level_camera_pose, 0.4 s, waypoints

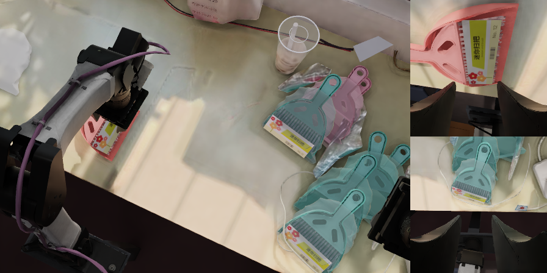R 285 653 42, 16 89 43, 91 4 -42, 37. L -216 887 285, -18 98 6, 88 19 -44, 50. Camera 952, 0 96 27, 100 0 0
R571663260516589543591504458037 L446722321482598506588519456050

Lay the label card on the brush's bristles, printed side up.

R571663260516589543591504458036 L448709328507598517590501456049
